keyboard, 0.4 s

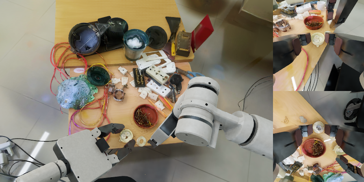R 193 801 187, 1 100 0, -69 0 -73, 42. L 53 782 175, 64 62 46, 59 0 -81, 59. Base. Camera 813, 11 90 43, 99 -12 0

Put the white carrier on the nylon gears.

R> a18 r36 w4 e1 x1 L> x1
